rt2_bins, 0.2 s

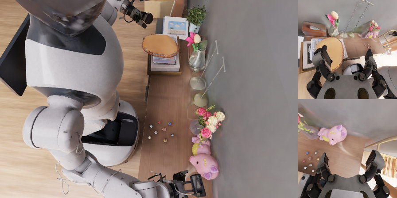R 451 -355 229, 76 19 -62, 26 -97 2, 121. L 185 457 350, 88 -32 -35, -19 -91 36, 106. Camera 270 -334 972, -5 44 -90, 99 11 0

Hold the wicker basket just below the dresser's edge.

0 128 128 128 128 128 128 0 106 130 113 91 121 147 55
